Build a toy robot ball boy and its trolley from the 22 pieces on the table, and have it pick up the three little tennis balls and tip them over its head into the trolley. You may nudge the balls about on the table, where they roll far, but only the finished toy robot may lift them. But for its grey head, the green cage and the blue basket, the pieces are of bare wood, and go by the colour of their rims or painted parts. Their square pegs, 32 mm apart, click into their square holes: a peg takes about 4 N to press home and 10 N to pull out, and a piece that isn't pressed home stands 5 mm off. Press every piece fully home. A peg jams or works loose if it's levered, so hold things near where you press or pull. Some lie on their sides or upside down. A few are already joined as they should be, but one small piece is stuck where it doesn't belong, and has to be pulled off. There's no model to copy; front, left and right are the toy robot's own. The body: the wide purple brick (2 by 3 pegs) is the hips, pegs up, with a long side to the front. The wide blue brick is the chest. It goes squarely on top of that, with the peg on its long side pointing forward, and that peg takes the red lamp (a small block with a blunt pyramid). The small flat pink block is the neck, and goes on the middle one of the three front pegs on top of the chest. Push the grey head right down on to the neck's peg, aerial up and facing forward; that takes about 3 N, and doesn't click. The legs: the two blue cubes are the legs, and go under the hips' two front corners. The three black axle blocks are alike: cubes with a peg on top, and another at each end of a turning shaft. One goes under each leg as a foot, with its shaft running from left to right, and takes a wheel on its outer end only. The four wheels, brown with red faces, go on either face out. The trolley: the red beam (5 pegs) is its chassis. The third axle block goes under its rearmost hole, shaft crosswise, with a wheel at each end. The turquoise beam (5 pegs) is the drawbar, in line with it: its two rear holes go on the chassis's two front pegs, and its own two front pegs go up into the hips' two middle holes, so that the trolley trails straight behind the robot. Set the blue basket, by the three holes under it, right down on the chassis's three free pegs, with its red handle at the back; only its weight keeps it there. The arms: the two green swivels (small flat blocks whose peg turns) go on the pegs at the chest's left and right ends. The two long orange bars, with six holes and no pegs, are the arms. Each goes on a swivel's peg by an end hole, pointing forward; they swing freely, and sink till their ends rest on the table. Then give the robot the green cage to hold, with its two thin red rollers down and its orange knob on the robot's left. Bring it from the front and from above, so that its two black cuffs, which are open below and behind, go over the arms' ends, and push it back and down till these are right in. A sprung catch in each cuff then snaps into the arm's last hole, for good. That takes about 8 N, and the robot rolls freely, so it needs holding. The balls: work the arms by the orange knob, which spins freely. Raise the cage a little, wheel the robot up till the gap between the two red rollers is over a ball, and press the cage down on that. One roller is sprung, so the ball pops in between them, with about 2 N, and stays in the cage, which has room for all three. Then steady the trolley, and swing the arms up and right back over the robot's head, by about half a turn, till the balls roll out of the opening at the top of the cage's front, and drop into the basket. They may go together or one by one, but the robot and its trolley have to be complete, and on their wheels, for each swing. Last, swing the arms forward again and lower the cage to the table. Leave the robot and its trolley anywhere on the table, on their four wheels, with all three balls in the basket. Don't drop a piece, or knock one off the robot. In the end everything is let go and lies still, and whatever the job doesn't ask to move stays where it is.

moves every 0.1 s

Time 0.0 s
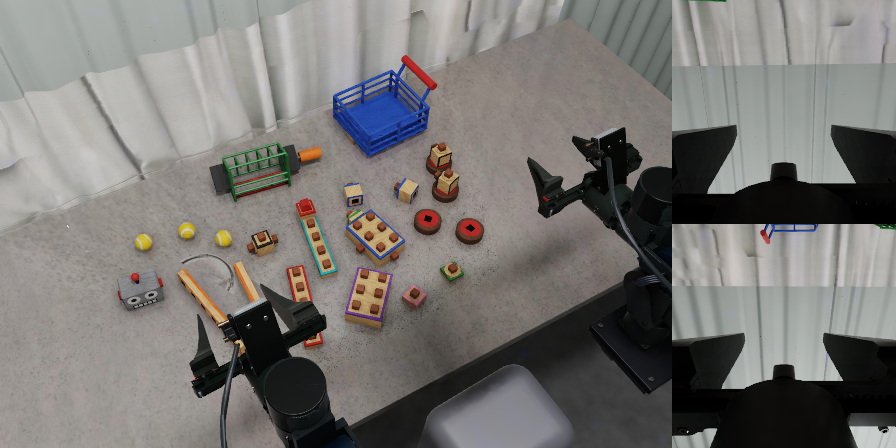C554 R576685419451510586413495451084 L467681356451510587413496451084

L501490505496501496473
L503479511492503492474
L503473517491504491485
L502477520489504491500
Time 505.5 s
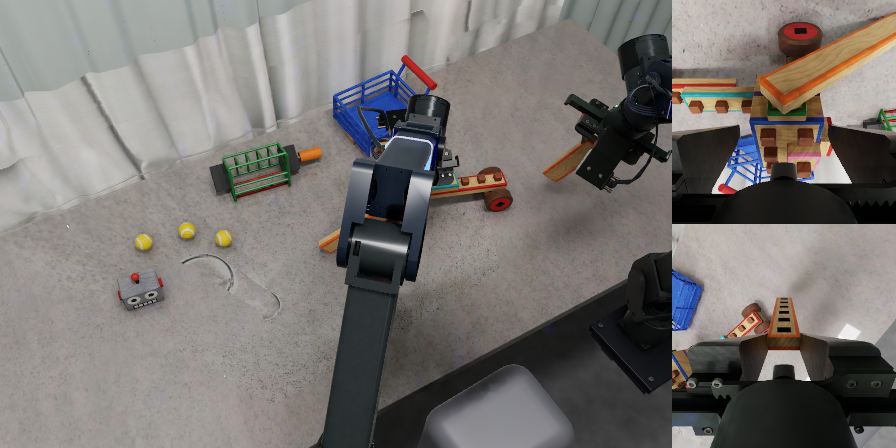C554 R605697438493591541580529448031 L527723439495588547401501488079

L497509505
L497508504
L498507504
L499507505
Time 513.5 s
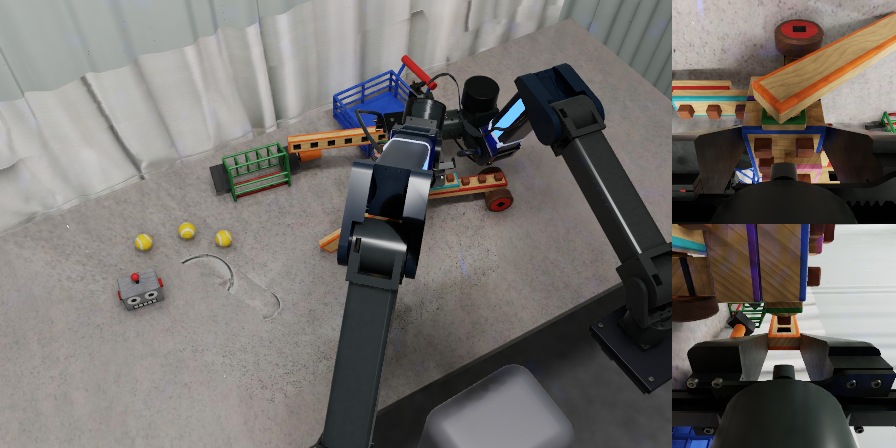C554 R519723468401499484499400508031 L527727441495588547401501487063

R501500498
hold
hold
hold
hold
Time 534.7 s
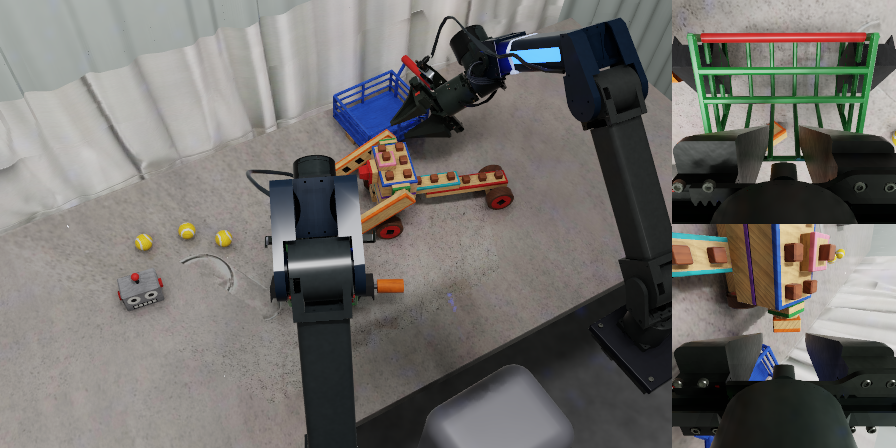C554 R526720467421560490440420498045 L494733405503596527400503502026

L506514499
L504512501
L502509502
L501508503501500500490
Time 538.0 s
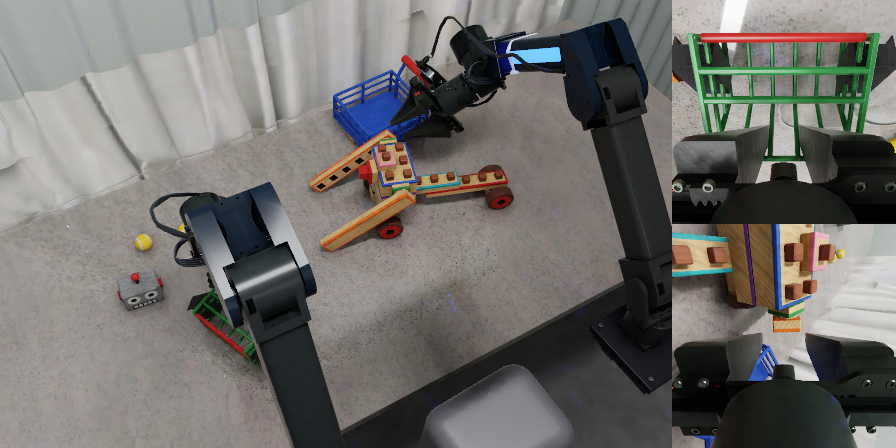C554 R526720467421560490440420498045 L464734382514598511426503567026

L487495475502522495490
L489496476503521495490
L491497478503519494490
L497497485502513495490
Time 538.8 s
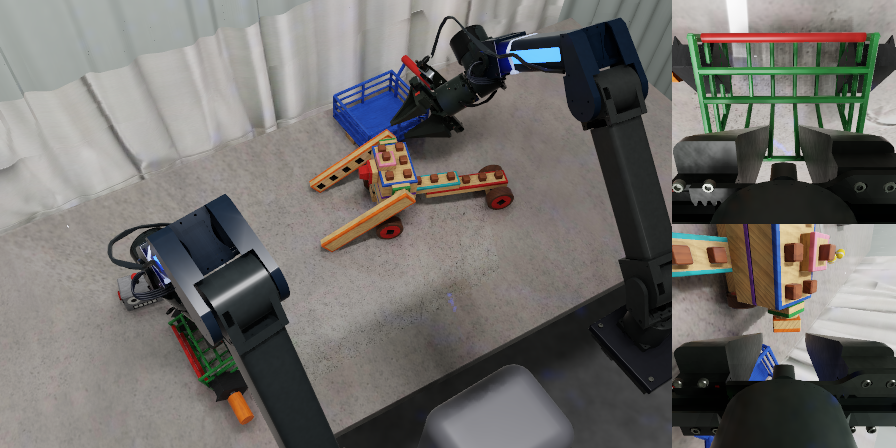C554 R526720467421560490440420498045 L455736372522597511450502587026

L505506498501502497490
L504507498500501497490
L504505497
L504504498
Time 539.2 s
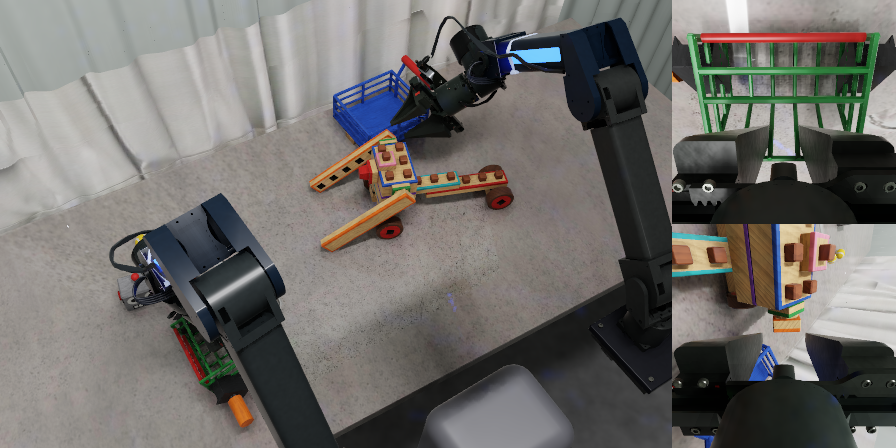C554 R526720467421560490440420498045 L455739372523597511451502587026

L504505498
L505507497
L505503497
L505500498
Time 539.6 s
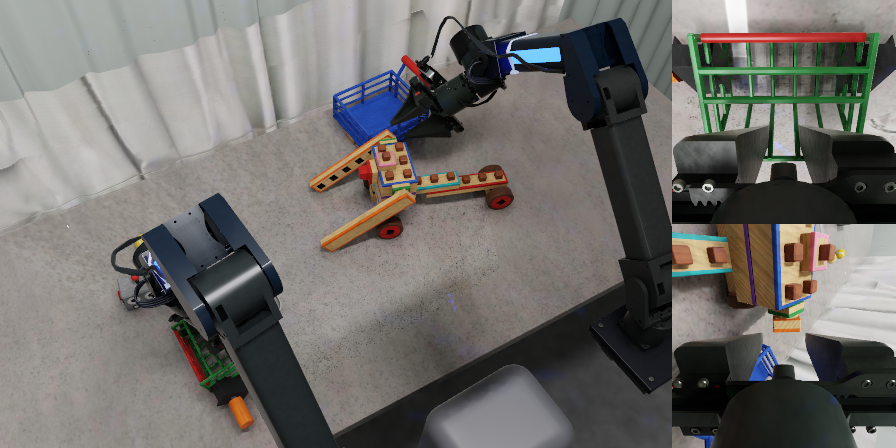C554 R526720467421560490440420498045 L455741372523597511451501587026

L505500497
L505500497
L505500497
L505500497
L504500498
L504500498
L504500498
L503500498
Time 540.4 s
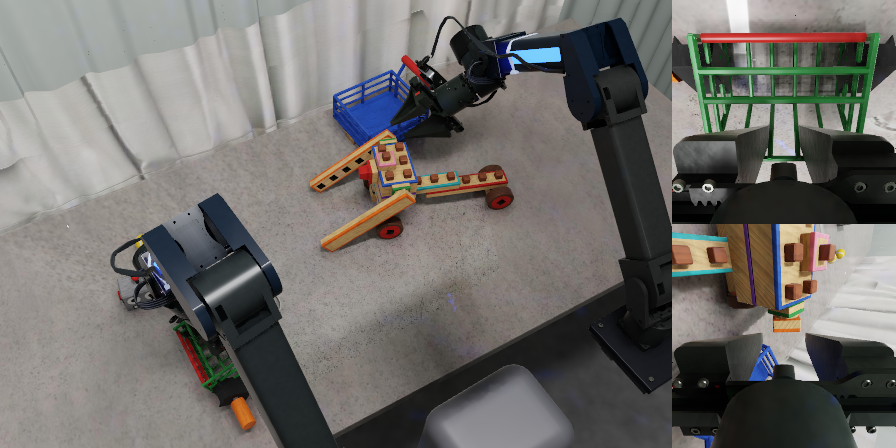C554 R526720467421560490440420498045 L456741372524596511451502587026

hold
hold
L501499499500500500516
L501500499500500500516
L500500500500500500513
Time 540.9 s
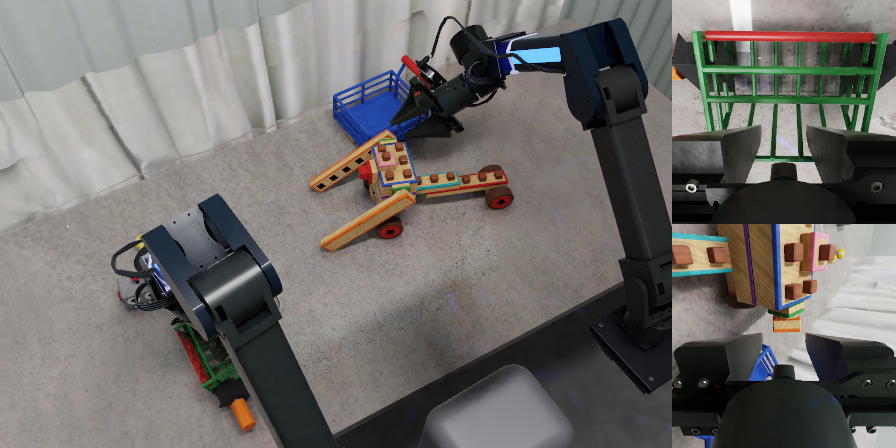C554 R526720467421560490440420498045 L457741371526596511451503587040

L497499502
L497499502
L498499502
L498499502
R497483496500500497534 L496489499499500501500
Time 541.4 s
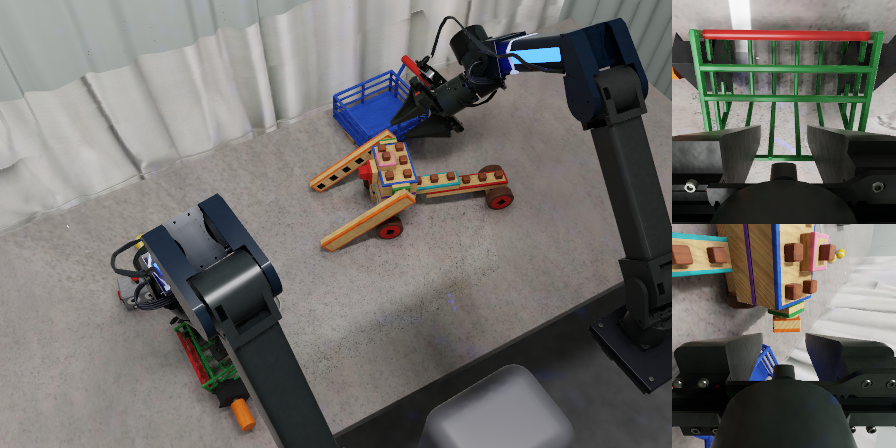C554 R526719466421561489439421498052 L457741371526596511451503587041

R494466493500500494534 L494478496497500501500
R490464487502501490520 L496475494493499503500
R490476480502501486500 L501479492488499503500
R491495474502502482500 L506484491483498504500
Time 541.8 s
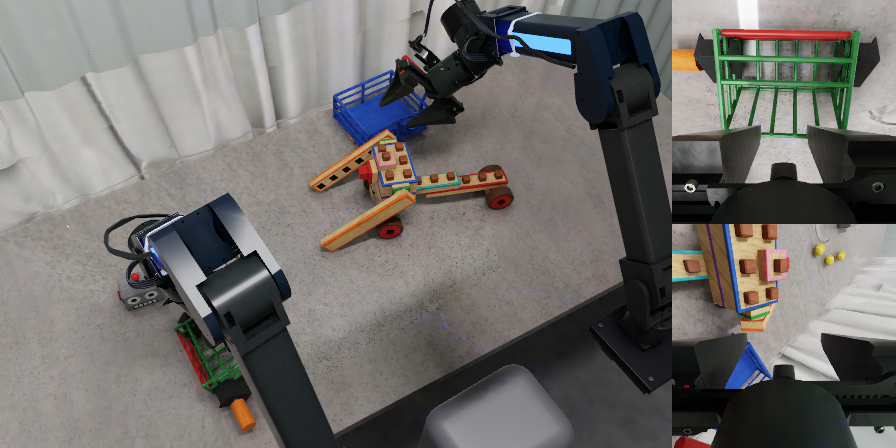C554 R522707461429570492430429494079 L455732371522597503451509587041

R492504472503503480500 L508486490481497506500
R494506473505504480500 L509489489480497508500
R497505476507504480500 L508490489479497510500
R500503477509504481500 L507494489480497511500
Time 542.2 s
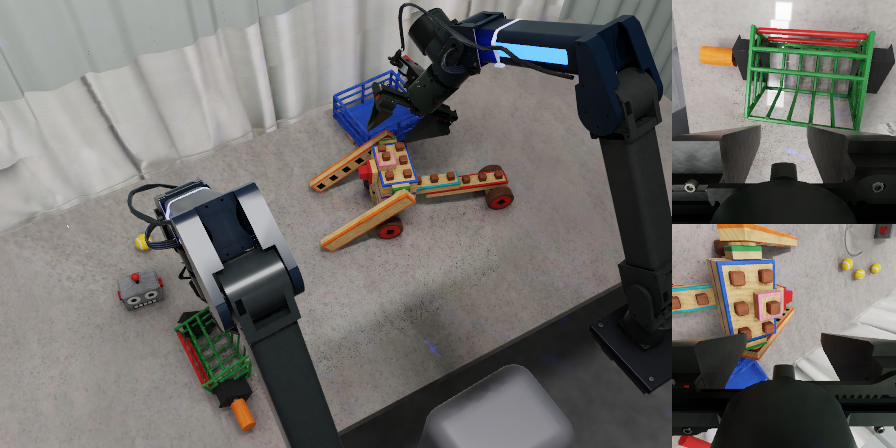C554 R518708450448586500415448490079 L459727369513597481448523582041

R502502477510505481500 L505497490481498513500
R504499478512505482500 L504500491482499514500
R506496479513505483500 L503501493483499515500
R508493481514506484500 L502500494484500517500
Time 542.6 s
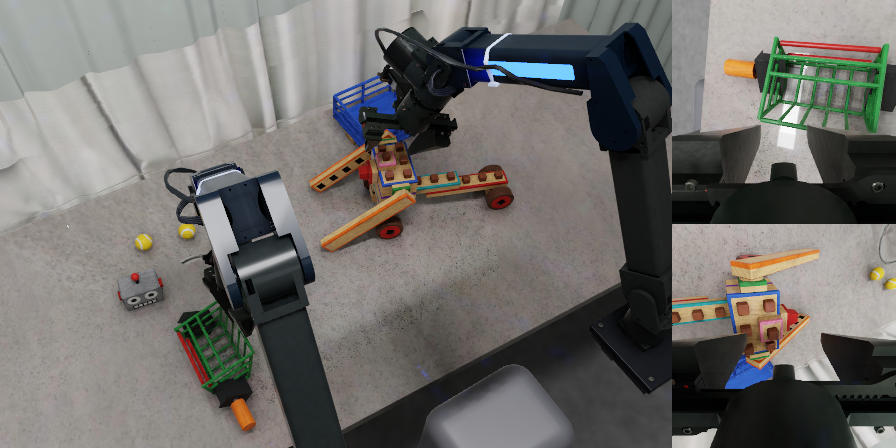C554 R518707440467593515406469487079 L461726368497592461442530576041

R510491483515506484500 L501498495485501518500
R511490484516506486500 L501497498487502519500
R511490485517506487500 L500496499489503519500
R510498489516505490500 L500495501490504520500
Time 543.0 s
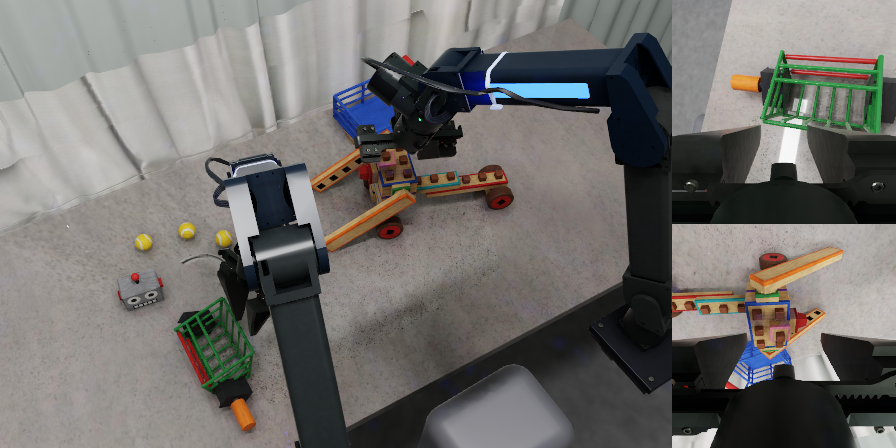C554 R520705432484592534402488486079 L463726369476582449438528574041

R509507492515505492500 L500495503491505521500
R507522498512504495500 L500498505492506521500
R504528502510503497500 L500501507494506520500
R502520504506503499500 L498500504496504514500
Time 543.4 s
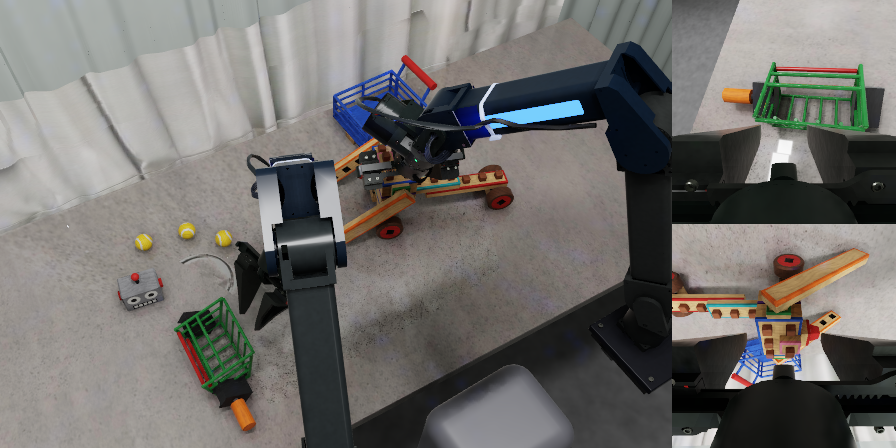C554 R523714430491589545401496487079 L464727371455570445438520576041

R501516506504502499500 L499503506497506514500
R501516508504502500500 L500506509497507517500
R503515506503502499500 L502506507498507513500
R502506505 L500505505499506512500
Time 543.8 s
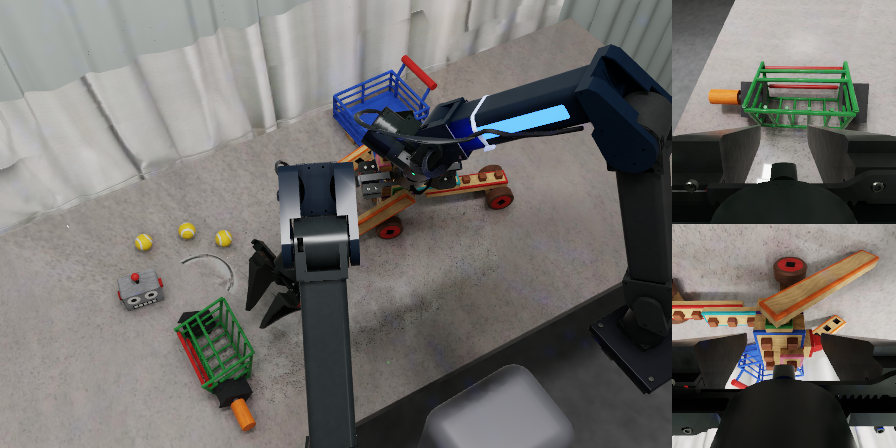C554 R523719431491588547401496488079 L466729374441561447441513580041

R502500504 L497506506500506512500
R502500503 L499508507500506512500
R502500503 L499504506500504508500
R503500503 L495502503500503506500
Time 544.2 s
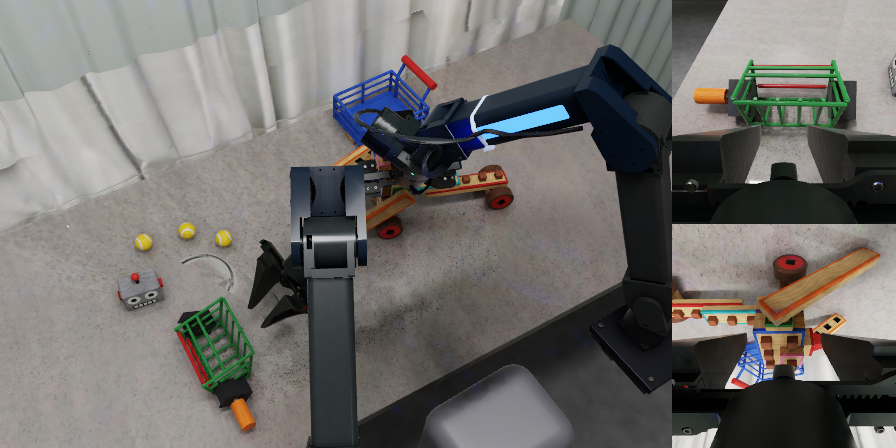C554 R523719432491587548401496488079 L466733376433555450444507583041

R502500502 L493502499500503505500
L493504498500503505500
L493505499500503505500
L492505499499503505500
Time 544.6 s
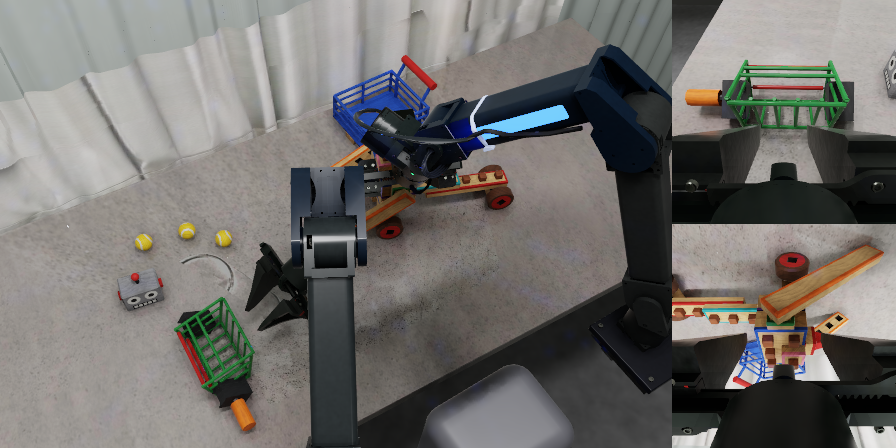C554 R523719432492587549401497489079 L464735376430553452446505584041

L493503499499502504500
L495500499499502503500
L497498500499502502500
L497498500
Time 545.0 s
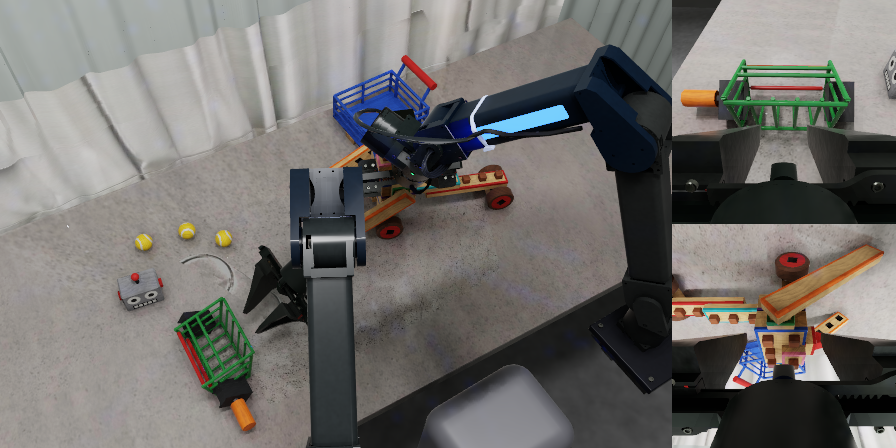C554 R523719432492587549401497489079 L464736375429553453447504584041

L497498500
L497498500
L498498500
hold
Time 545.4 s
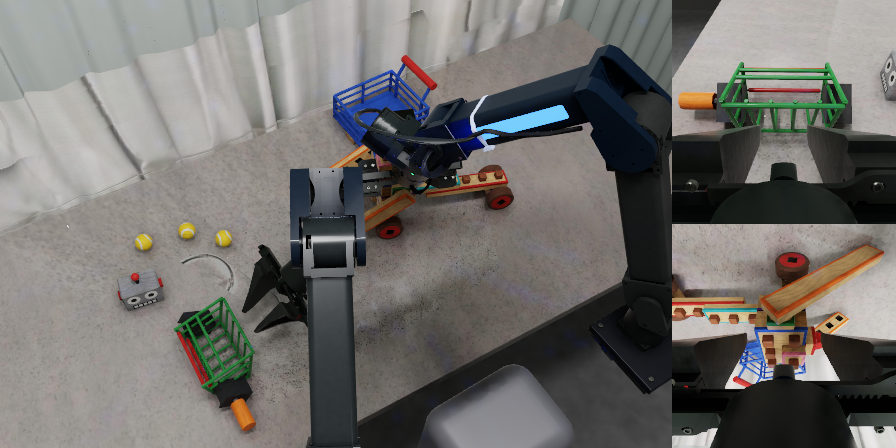C554 R523719432492587549401497489079 L463735376428551453447504585041

hold
hold
hold
R501505504500499500500 L497502497
R502511508 L494505495
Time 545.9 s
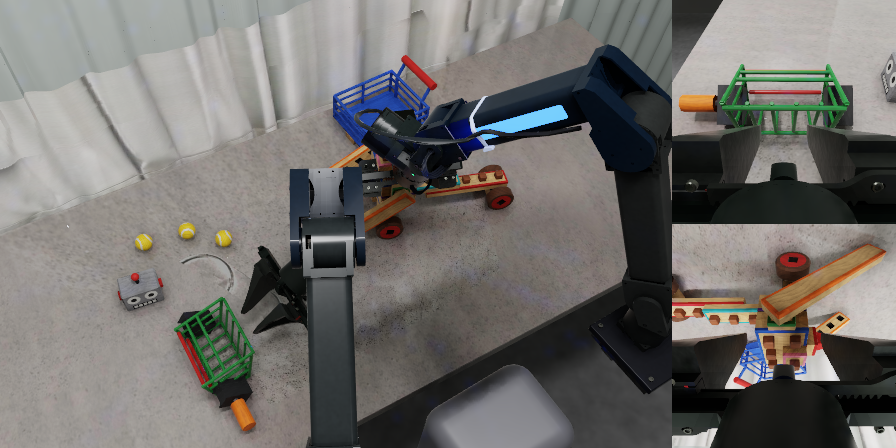C554 R523720433492587549401497489079 L463736375428551453447505585041

R500513509 L491507495
R497512507 L491506497
R496507504 L494503499
R496505504 L496503501
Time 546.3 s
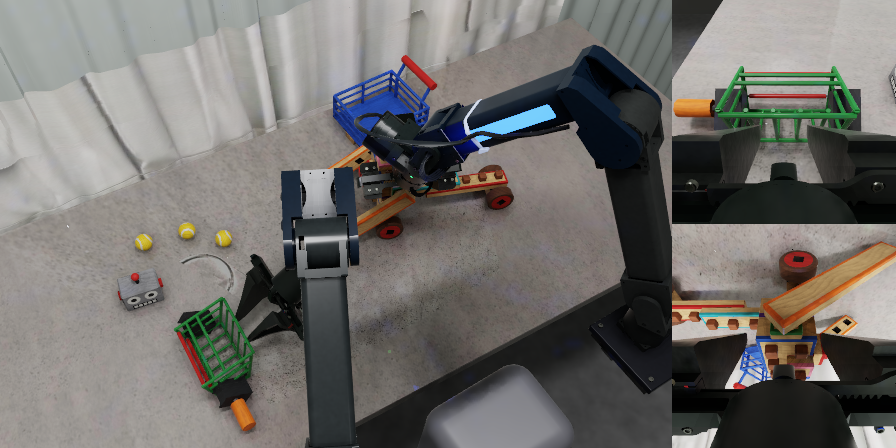C554 R524725436493587549401498489079 L460738373428550452447505585041

R496505504 L496503501
R497506504 L495503499
R497505503 L496503499
R497505503 L496503500
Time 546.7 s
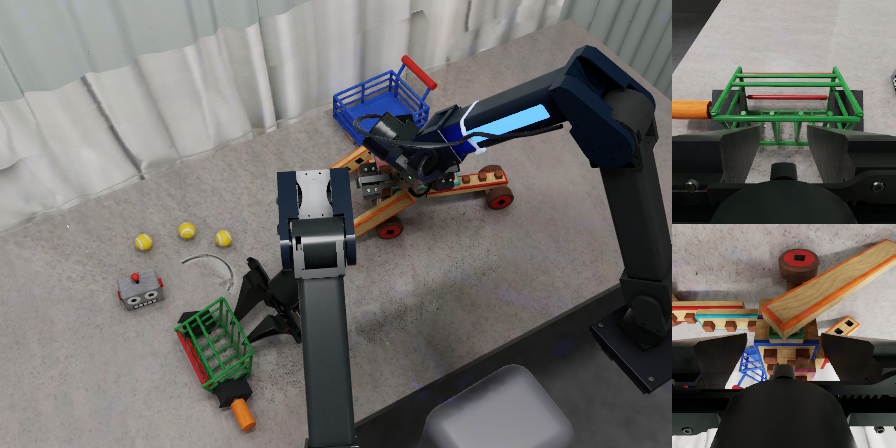C554 R524727437493587550401498489079 L458739372428551452447505585041

R496506503 L495503500
R497504502 L495503499
R497502501 L497501500
R497500500 L499500502
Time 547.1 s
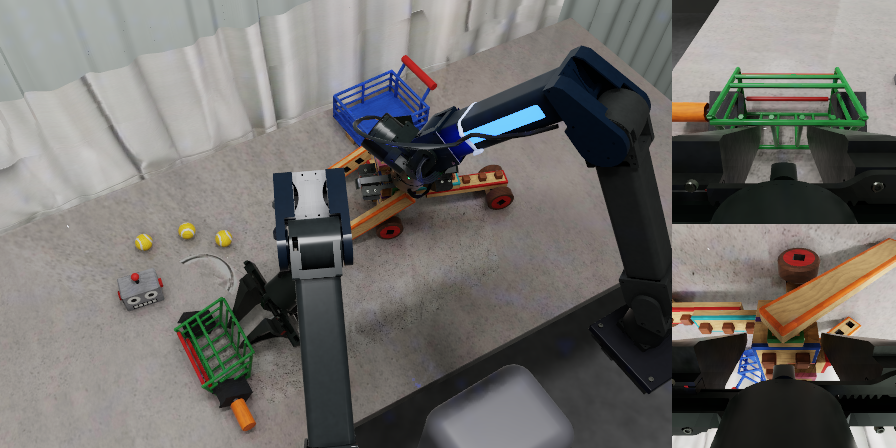C554 R523728438493587550401498489079 L457740371428551452447505585041

R497500500499498500460 L500500503501501500460
R497500500499498500460 L500500502501501500460
R498500499499498500460 L500500502501501500474
R499500499499499500460 L500500502501501500474
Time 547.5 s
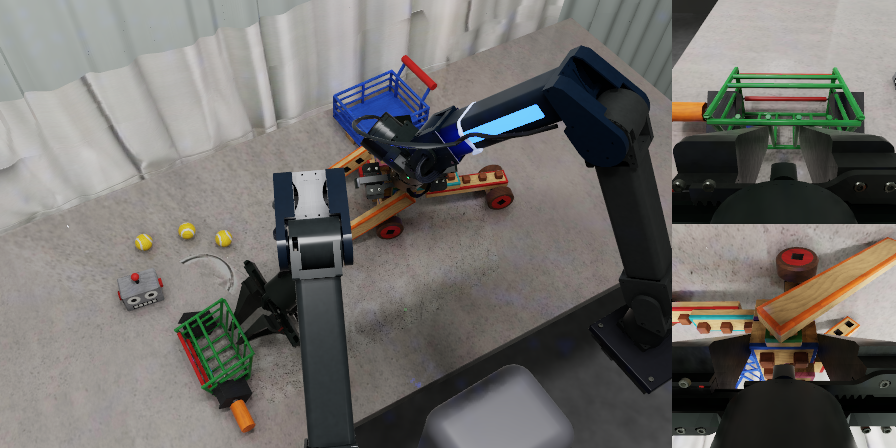C554 R523728438492587549401497489063 L457740371428550453448505585026

R499500499499499500460 L500500502501501500474
R499500499499499500460
hold
hold
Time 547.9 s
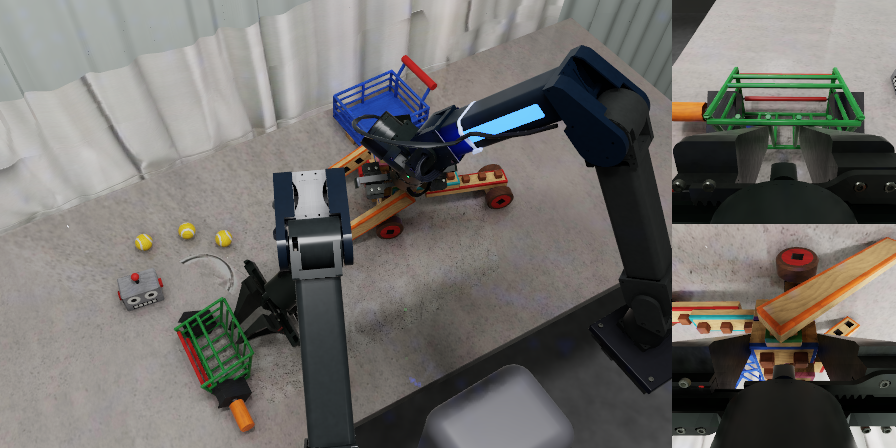C554 R523728439492587549401497488063 L457740371427551454448504586026

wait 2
R500499499
R500498500501499501490
R500496498501498502490
R500494497501497502490
R501494492501494502490
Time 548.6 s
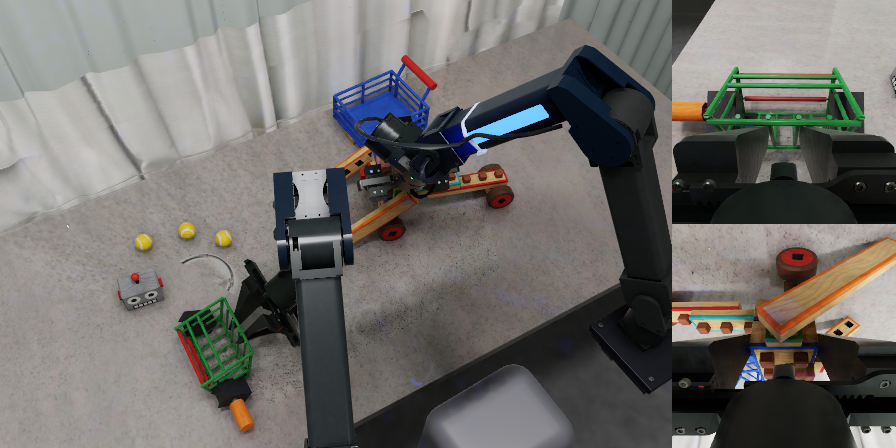C554 R524728437490587548401497485063 L457740371427551454449504586026

R502494488502492502490
R503494486502491503490
R503494486502491503490
R500494492502493503490
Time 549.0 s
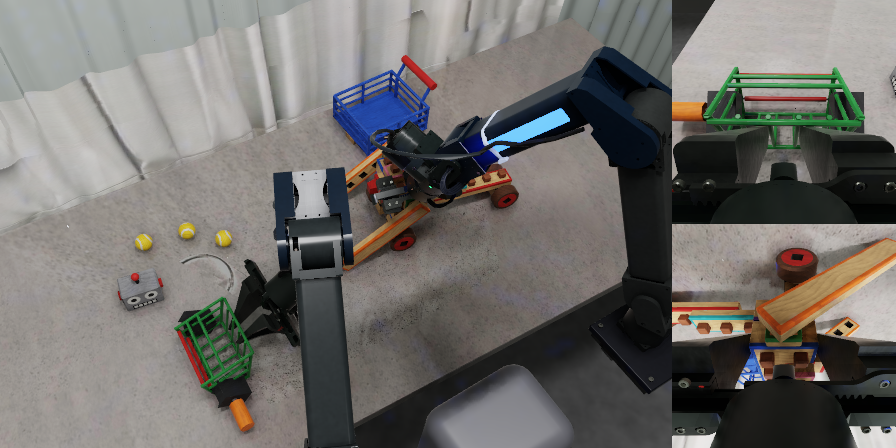C554 R528728431485587547404497474063 L457740371427551454449504586026

R498494493502494503490
R499495494502494502490
R499495494502495502490
R498495496501496502490
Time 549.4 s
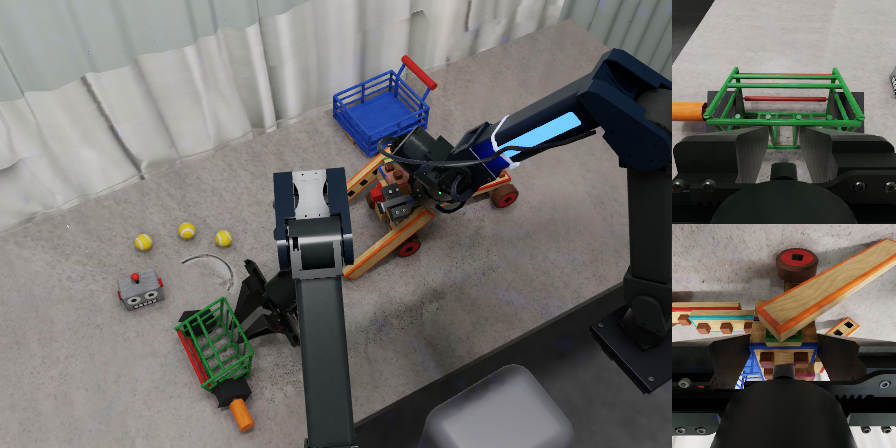C554 R530728428482587545406497467063 L457740371427551454449504586026

R498496496501497502490
R500497496501497501490
R500498496
R500500497501498500490
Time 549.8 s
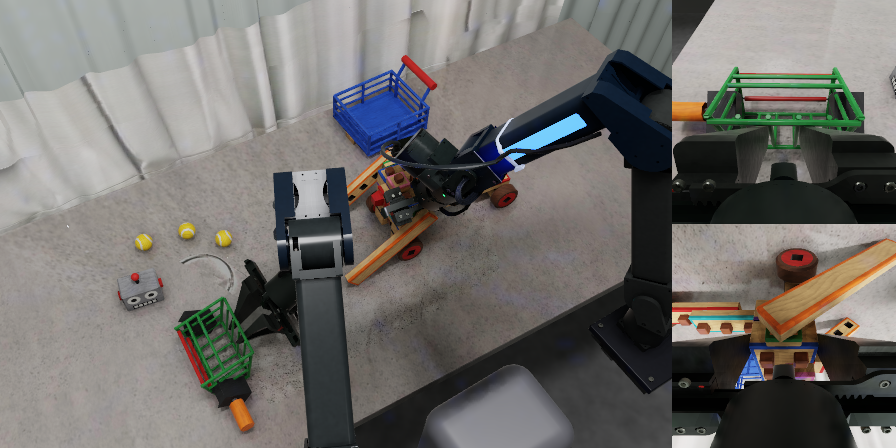C554 R530728427480587545407497464063 L457740371427551454449504586026

R500501497
R500501498
R500500498
R500500498
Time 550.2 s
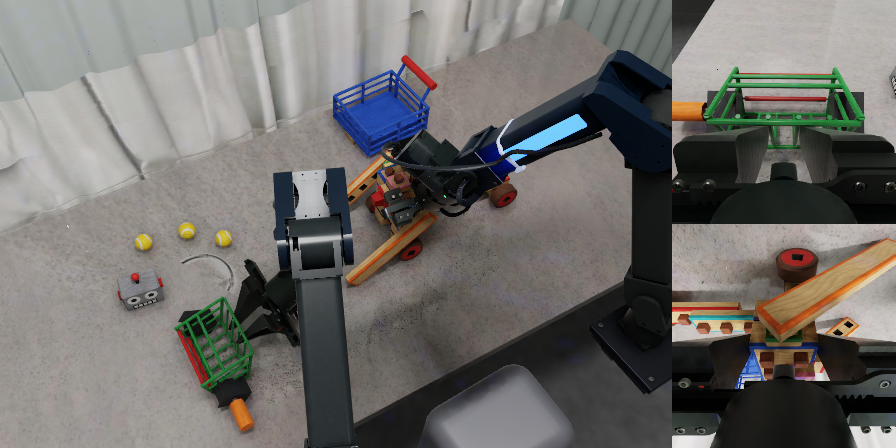C554 R530728427480587545407497464063 L457740371427551454449504586026

R500501498
R500500498
R500500498
hold
hold
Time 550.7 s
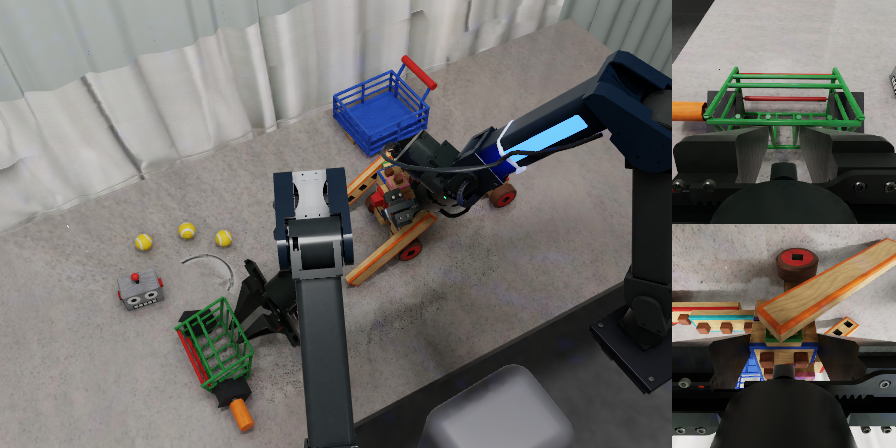C554 R530728426479587546407497463063 L457740371427551454449504586026

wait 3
L501489500500499499490
L502478500500499498490
L504474501500498495490
L505478501499497492490
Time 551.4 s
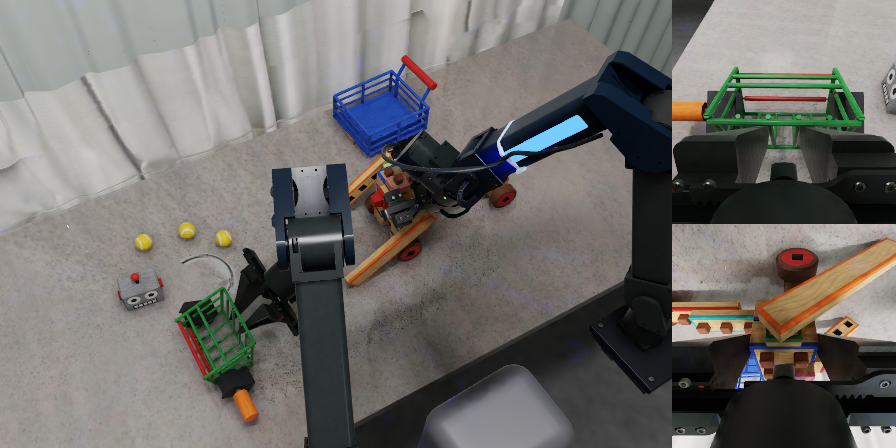C554 R530728426479587546407497463063 L458734373431556455446502584026

L509487504500496487490
L511492506501495485490
L513495509502496483490
L514496510503496482490
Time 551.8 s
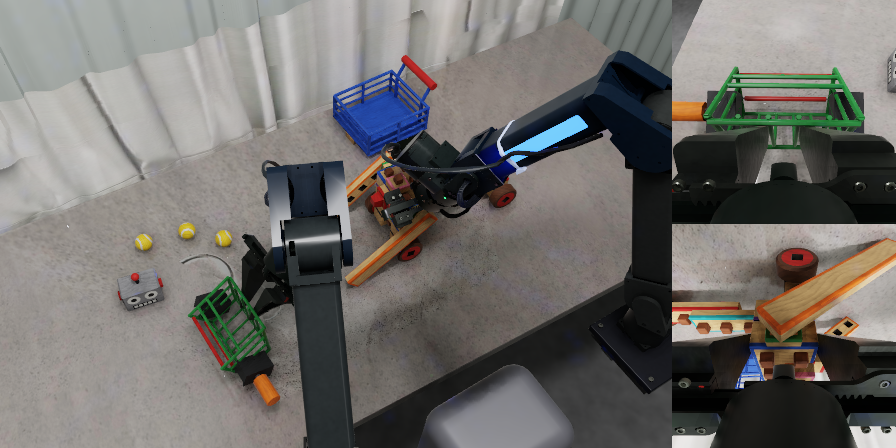C554 R530728426479587546407497463063 L463732378446571455442507581026

L515494512504497481490
L515493514505498481490
L516493516506499481490
L517493517507500481490
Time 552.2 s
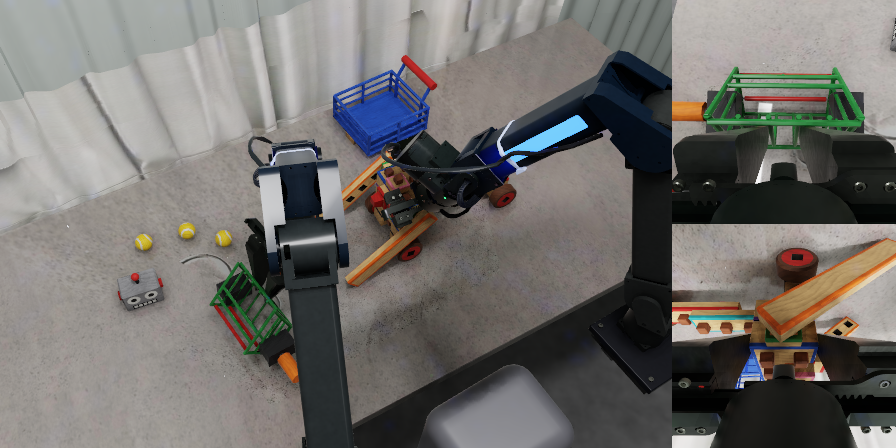C554 R530728426479587546407497463063 L469730385466586462442512581026

L517495519508501481490
L517498522509501481490
L517501523509502482490
L517502524510503482490
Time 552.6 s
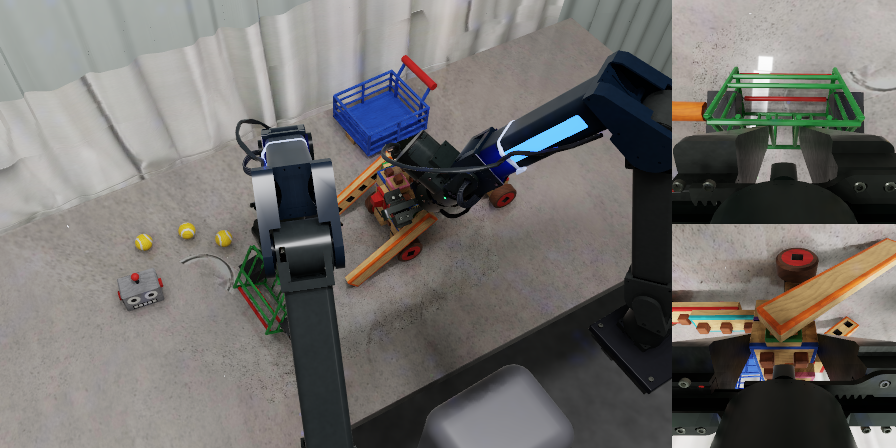C554 R530728426479587546407497463063 L474729394486596475446514583026

L517501525511504482490
L516500526511504483490
L516498527512504483490
L516497527512505483490
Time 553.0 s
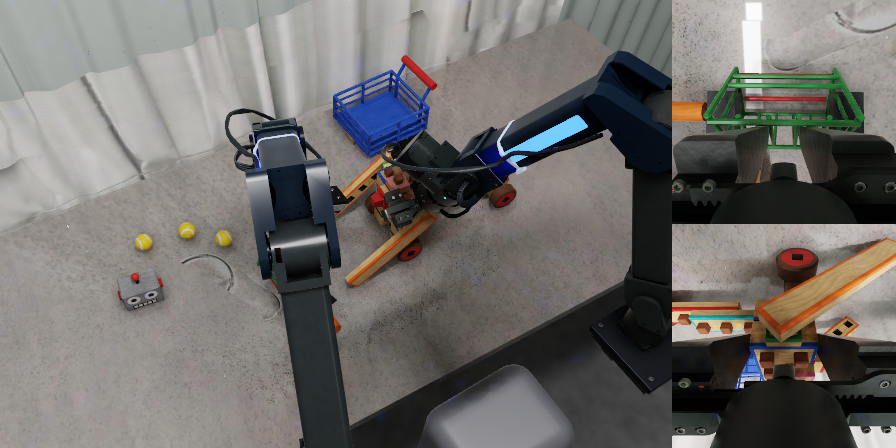C554 R530728426479587546407497463063 L480729404505599491453511587026

L515496526512505484490
L513496523511505487490
L511497517508504490490
L510500513505503492490
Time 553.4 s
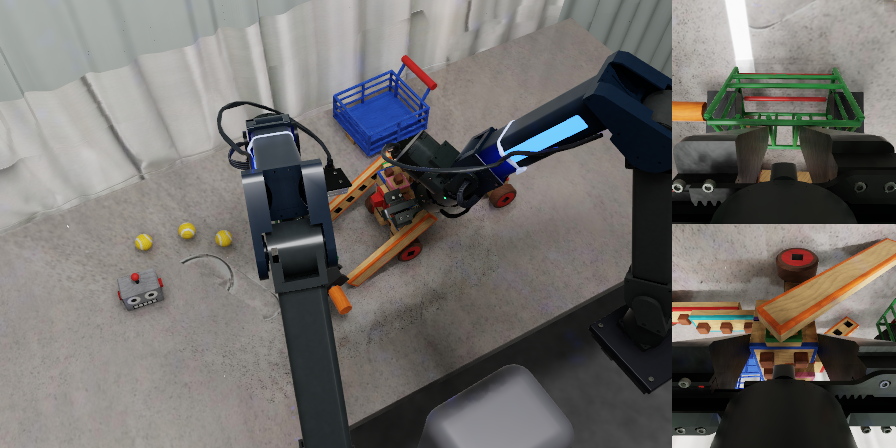C554 R530728426479587546407497463063 L483728412518598502458505591026

L509502510504502493490
L509503509504502494490
L507502507503501496490
L507504504501501497490
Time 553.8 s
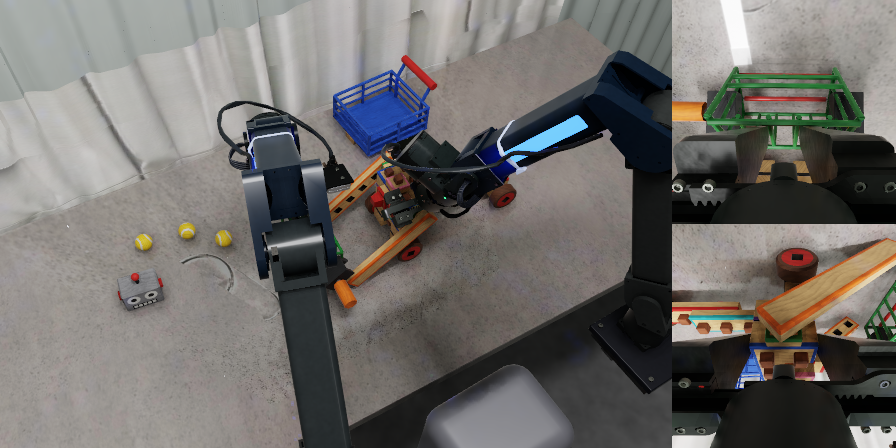C554 R530728426479587546407497463063 L485729415521597506460503592026

L508505503500501497490
L509506503500500497490
L508505504501500497490
L507504503501500497490
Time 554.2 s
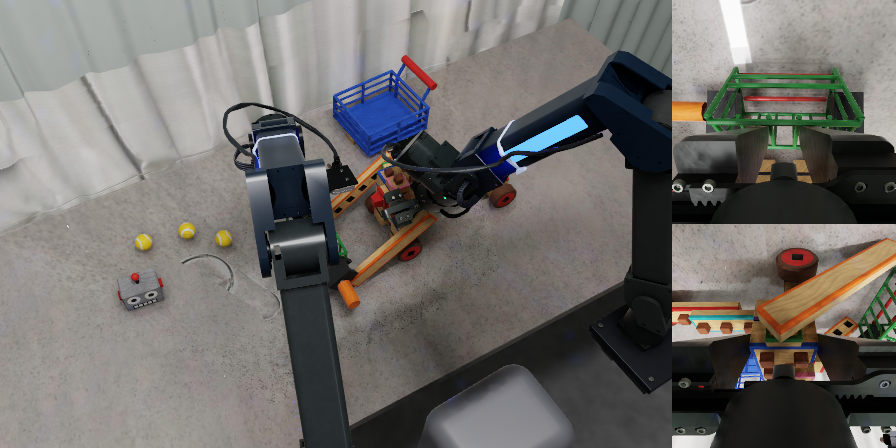C554 R530728426479587546407497463063 L487731416522597506461503592026

L505503501
L504502500
L503502500
L503501500
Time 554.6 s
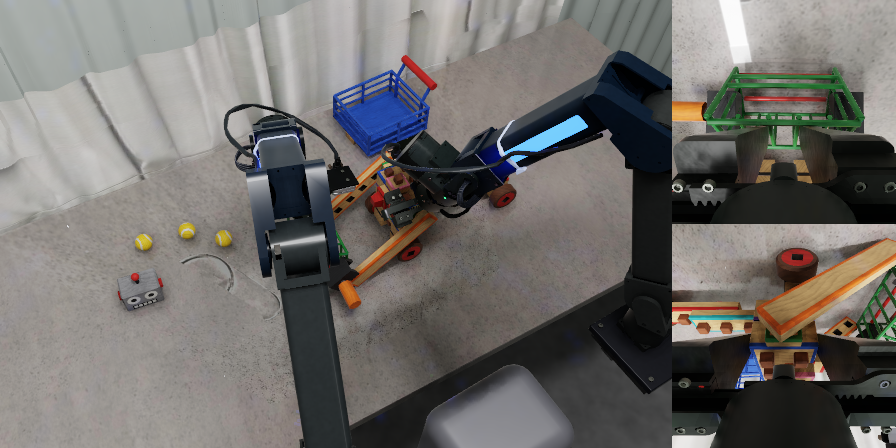C554 R530728426479587546407497463063 L487732416523597506461503592026

L503501500
L502501500
hold
hold
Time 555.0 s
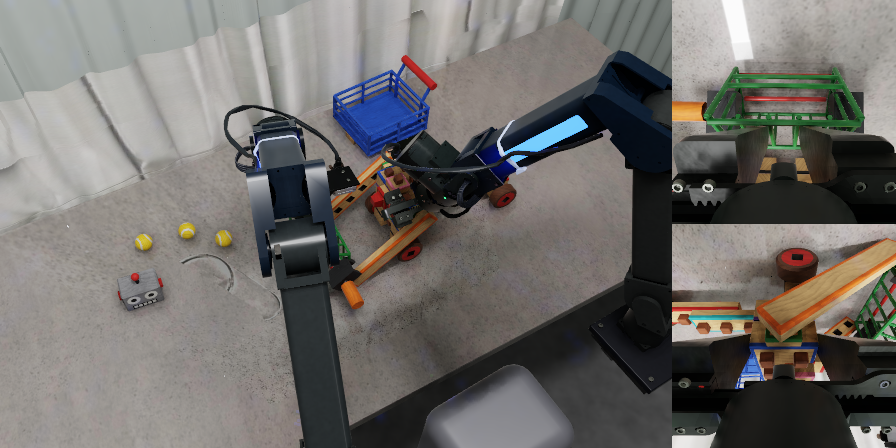C554 R530728426479587546407497463063 L488732416524597506461504592026

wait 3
R501501500 L502501501
L505503502500499500490
L507505502
L508505503
